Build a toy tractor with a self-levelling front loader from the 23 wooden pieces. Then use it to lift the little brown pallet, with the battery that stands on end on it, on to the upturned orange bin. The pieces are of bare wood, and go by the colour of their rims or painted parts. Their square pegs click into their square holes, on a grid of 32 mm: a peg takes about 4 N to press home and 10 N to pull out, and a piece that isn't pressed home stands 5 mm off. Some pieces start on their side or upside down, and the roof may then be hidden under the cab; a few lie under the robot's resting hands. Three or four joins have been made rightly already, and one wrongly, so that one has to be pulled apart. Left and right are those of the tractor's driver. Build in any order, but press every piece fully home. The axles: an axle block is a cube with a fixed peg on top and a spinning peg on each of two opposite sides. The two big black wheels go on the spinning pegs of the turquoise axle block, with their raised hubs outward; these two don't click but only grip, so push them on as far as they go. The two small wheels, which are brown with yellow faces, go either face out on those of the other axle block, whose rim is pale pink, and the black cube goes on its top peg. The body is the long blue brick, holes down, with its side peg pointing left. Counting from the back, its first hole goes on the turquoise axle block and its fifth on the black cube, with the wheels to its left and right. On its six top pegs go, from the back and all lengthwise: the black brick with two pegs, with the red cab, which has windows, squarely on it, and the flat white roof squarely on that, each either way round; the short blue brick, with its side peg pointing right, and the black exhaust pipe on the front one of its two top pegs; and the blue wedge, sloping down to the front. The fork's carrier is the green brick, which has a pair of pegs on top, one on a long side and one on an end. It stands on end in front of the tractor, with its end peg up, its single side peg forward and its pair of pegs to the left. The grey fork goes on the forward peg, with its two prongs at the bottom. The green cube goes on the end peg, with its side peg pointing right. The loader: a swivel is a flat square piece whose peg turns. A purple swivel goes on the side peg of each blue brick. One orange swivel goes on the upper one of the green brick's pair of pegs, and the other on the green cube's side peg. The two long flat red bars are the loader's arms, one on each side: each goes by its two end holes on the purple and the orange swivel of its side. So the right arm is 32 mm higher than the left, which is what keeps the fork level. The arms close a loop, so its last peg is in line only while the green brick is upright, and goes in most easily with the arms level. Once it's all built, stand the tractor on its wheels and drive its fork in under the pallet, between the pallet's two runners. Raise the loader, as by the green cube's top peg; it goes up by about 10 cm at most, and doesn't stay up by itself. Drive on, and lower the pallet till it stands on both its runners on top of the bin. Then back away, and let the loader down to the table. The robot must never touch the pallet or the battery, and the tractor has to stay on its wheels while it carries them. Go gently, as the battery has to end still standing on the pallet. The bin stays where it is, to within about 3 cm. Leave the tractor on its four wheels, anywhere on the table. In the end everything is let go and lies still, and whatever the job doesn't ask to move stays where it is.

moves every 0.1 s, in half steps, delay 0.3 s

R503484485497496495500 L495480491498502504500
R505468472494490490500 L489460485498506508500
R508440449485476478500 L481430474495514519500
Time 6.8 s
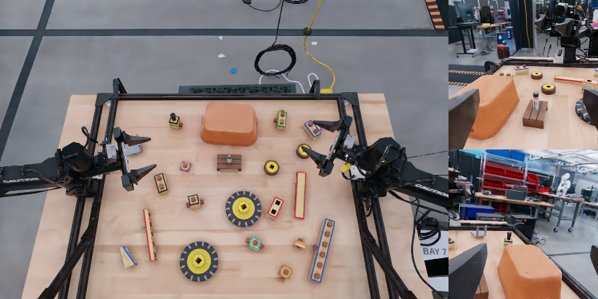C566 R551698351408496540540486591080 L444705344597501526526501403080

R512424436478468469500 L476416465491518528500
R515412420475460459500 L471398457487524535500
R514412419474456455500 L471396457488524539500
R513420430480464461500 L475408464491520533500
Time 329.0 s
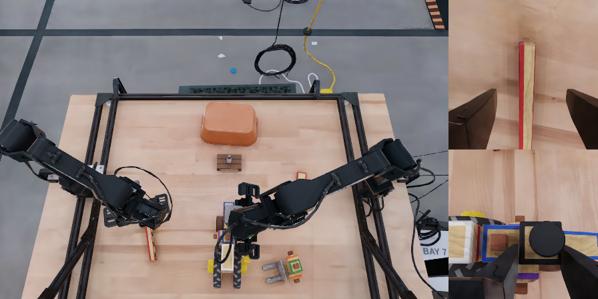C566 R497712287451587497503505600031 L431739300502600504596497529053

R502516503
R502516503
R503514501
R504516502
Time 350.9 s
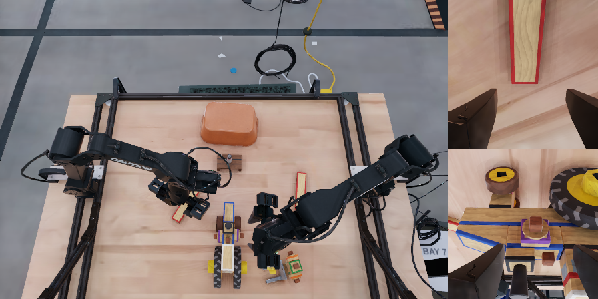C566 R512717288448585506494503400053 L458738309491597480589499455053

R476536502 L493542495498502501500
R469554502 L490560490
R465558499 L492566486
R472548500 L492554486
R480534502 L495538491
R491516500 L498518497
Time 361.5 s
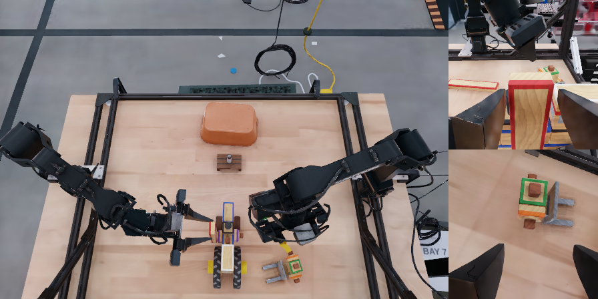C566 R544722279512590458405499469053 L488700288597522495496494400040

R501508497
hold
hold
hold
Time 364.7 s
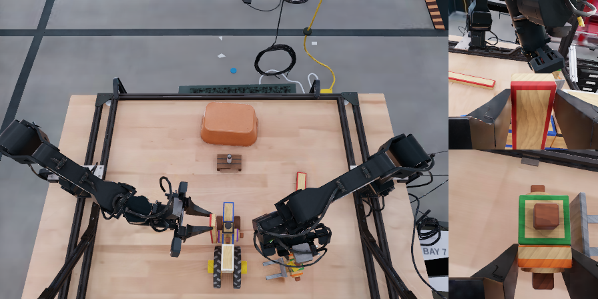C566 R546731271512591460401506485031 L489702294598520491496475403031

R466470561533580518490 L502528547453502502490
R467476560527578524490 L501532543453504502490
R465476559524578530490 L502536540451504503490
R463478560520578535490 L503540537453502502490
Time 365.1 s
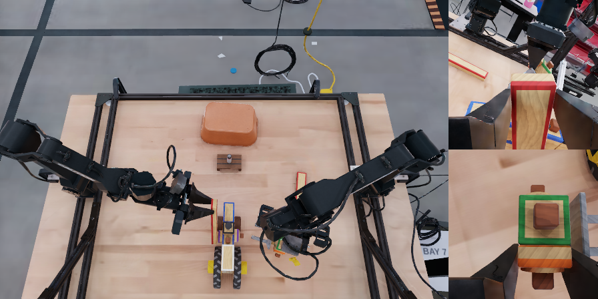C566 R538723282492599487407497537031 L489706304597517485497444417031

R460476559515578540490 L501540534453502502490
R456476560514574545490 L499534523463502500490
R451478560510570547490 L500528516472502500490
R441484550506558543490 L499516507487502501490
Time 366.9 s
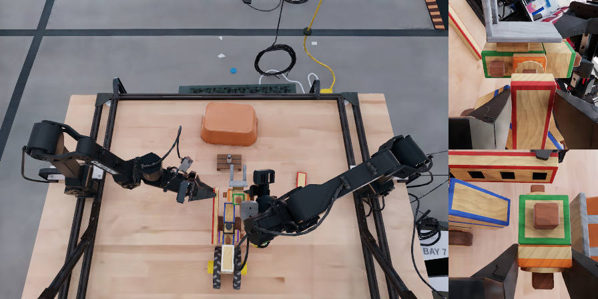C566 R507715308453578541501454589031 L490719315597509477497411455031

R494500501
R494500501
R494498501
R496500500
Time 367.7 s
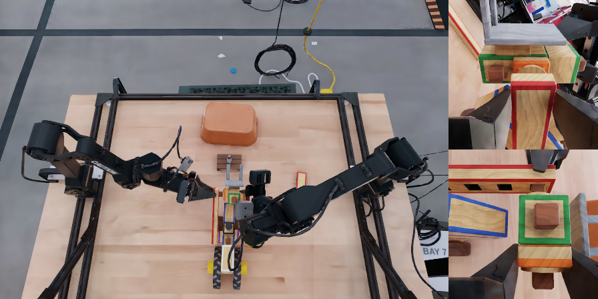C566 R504715308453577542503453588031 L490719315597509477497411455031

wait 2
R497500499
R493500499499502503490
R491498500
R492498502
R493498499
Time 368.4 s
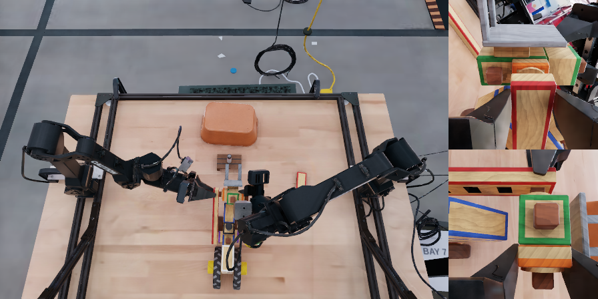C566 R503715308452577542503453588031 L490719314597509477497411455031

R493498499
R493500499 L503498501
R493498499
R496496500 L503496501499498498490
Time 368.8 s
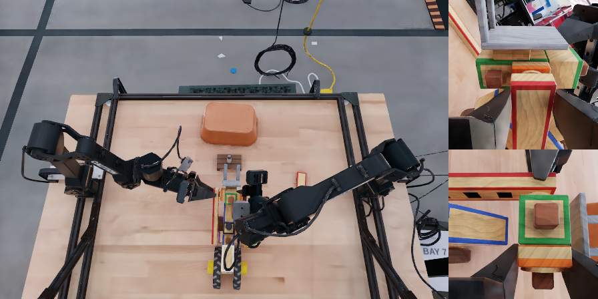C566 R502715308452577542504454589031 L490719314597509477497411455031

R494496501
R494496501
R496498500
R496498500
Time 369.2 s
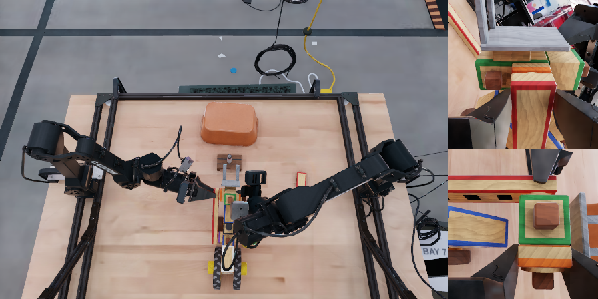C566 R501715308453577542503454588031 L490719314597509477497411455031

R496498500
hold
R496498500
R497498502 L503496501
hold
R501500502 L500500500
R504502502 L499500498
R503502501500500500490 L500500500500500500490
R503502501 L500502500
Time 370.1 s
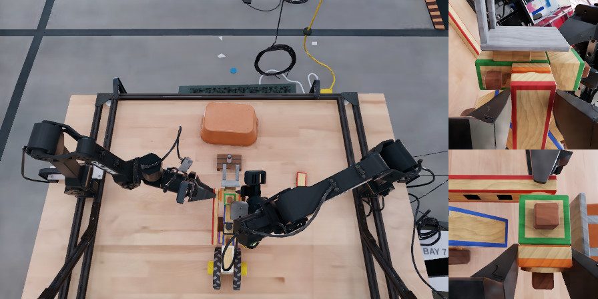C566 R501715308453577542503454588031 L490719314597509477497411455031

R504500502 L500500500
R504502502
hold
hold
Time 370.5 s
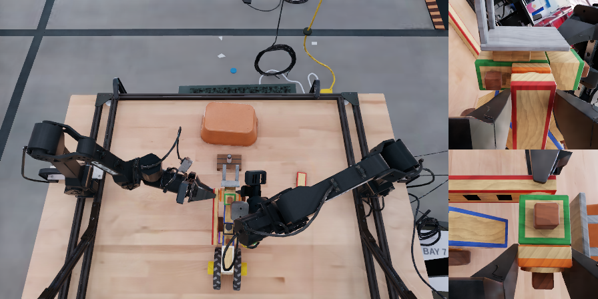C566 R501715308452577542503454589031 L490719314597508477497410456031

hold
R503500501
R504500500
hold
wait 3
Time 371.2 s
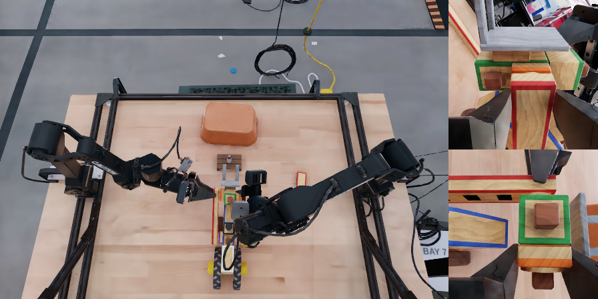C566 R501715308452577542504454589031 L490719314597508478497410456031

L500500500500500500514
L502498499500498500514
L502498499500498500512
hold
L478496506
L456494511
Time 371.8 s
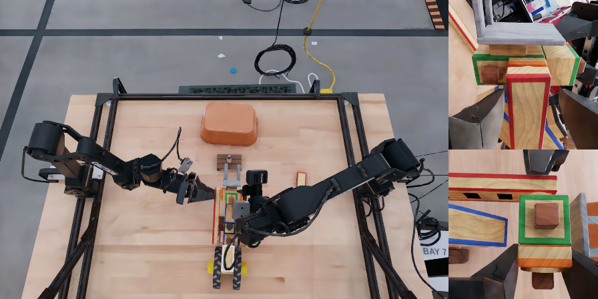C566 R502716308453577543503453588031 L490719314597508478497411455043

L438484508521496504500
L430468498543494510500
L457462485566492515500
L485462478576490521500
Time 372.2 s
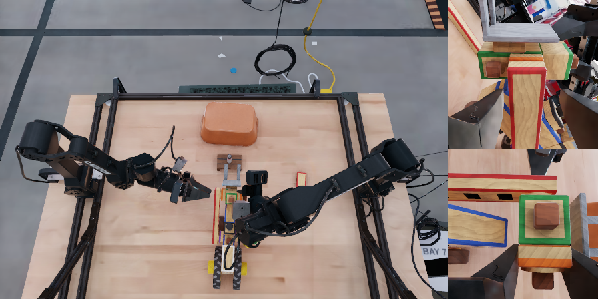C566 R502716308453577543503453588031 L484717315597508478497411454043

L509452474582494518500
L513458474583496520500
L518464476584500522500
L523466476582504523500
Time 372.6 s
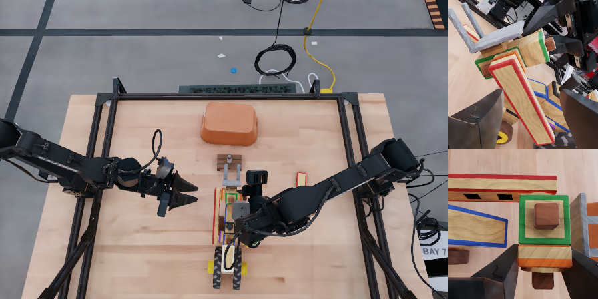C566 R502716308453577543503453588031 L477709313596527490508441419043

L529470479580508524500
L534472479580508524500
L540482485569508521500
L542492492558508518500
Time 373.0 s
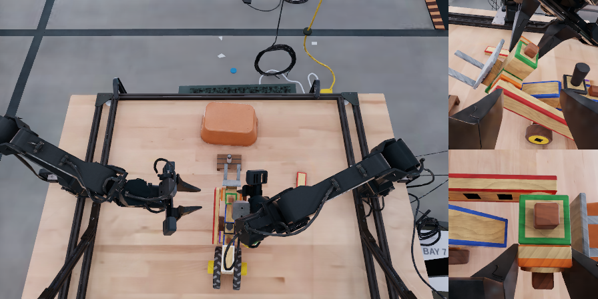C566 R502716308453577543503453588031 L481701308591541507509496401043

L539506503536506512500
L534512508519504505500
L520508507505500502500
L507502501
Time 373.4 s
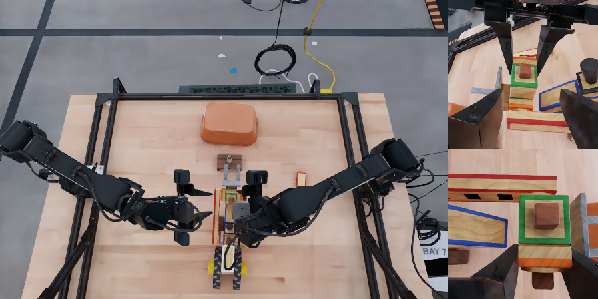C566 R502716308453577543503453588031 L489697304586547520499541409043

hold
hold
hold
hold
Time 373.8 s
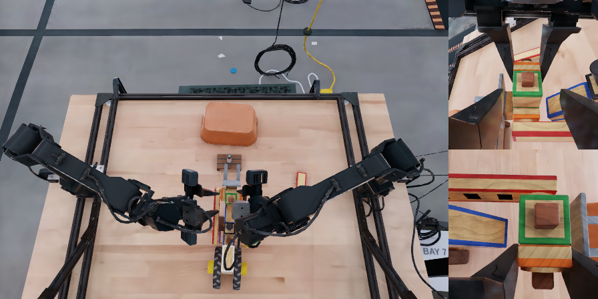C566 R502716308453577542503453588031 L492698305585548522498545411043

L512506509501500502485
L525512511499502503485
L536516514499502503490
L539518512
L531516510
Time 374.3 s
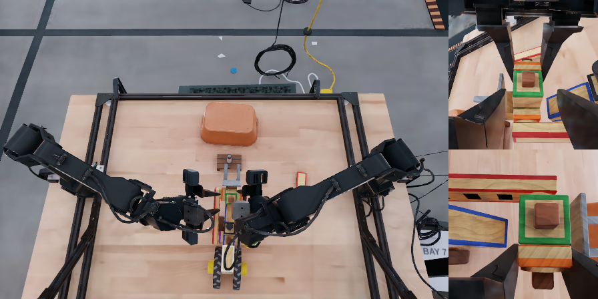C566 R502716308453577542503453588031 L494699306585548523498545411034

L525512507
L513506502
L505500502
hold
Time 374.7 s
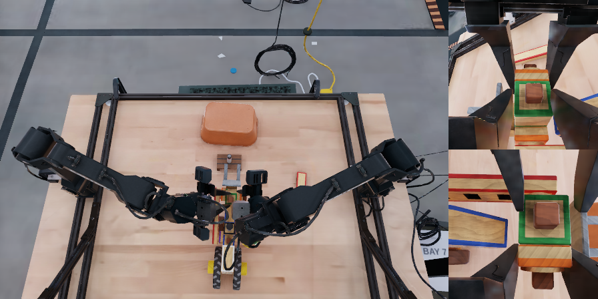C566 R502716308453577542503453588031 L500703308584549522497545411029

hold
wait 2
L499500498499500498472
L500500500500500500472
L500502500500500500484
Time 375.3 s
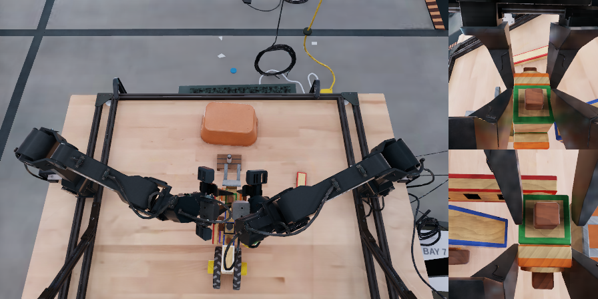C566 R502716308453577542503453588031 L501703308584549522497545411029

L500498500500500500488
L500500500500500500488
L500500500500500500488
hold
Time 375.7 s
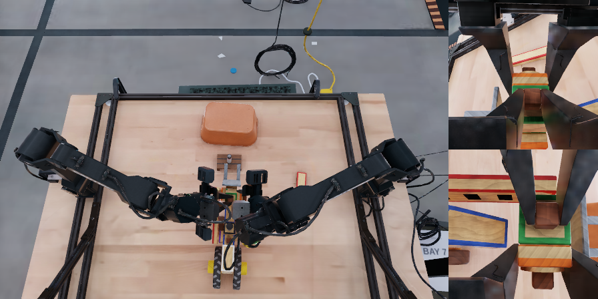C566 R502715308452577543503453588031 L501703308584549521496545411013

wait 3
R500500500500500500524
R500502500500500500524
R500502500500502500521
R500502500500500500505
R509486492
R520472482
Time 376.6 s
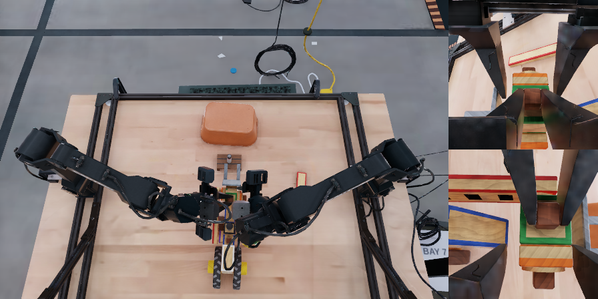C566 R502715308452577542503453588051 L501703308584549522497545411013

R543456471505494493500
R562448463508490486500
R579484474514474467500
R593524489522460449500
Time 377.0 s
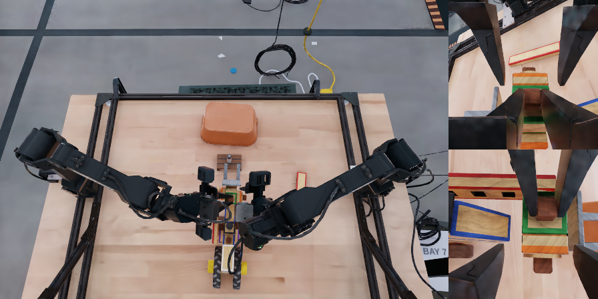C566 R505712306453577542503453588053 L501704309584549522497545411013

R591550502524452441500 L501508511490500499490
R586556506523450439500 L502516520479502500490
R576554512519452441500 L504524528470502501490
R571556512517452440500 L504526528467502503490
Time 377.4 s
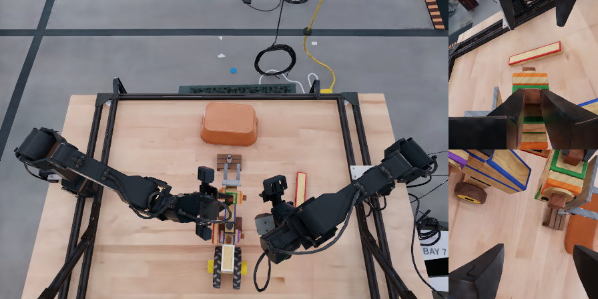C566 R522711301464583543472447580053 L501704309584549521496544411013

R570556513514452439500 L503528526467502503490
R569558516514452439500 L502528524468500500490
R568564519509452440500 L503530521468500500490
R567570522508454440500 L502532520469502502490
